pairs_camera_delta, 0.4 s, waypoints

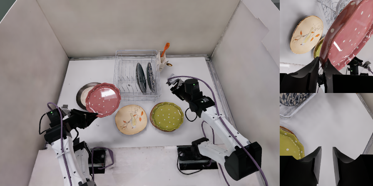R 224 -20 908, -27 -38 89, 66 -74 -12, 23. L -236 115 828, 40 -29 87, 19 -90 -39, 11. Camera 968, -1 -52 -86

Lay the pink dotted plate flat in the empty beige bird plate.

R: position x=+0 y=+0 z=+0 grip=-1 | L: position x=+59 y=+25 z=+36 rotation rx=+2.8 ry=+6.7 rz=+28.8 grip=-11
